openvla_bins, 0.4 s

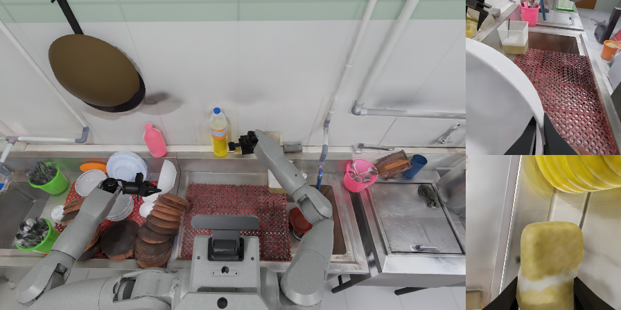R 58 -33 1441, -24 26 94, -19 -96 21, 45. L -345 163 1211, 96 10 26, 8 79 -61, 6. Camera 1651, -2 -57 -82

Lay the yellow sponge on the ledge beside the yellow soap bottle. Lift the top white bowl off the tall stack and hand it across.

127 133 141 128 128 128 0 154 124 126 121 147 123 0
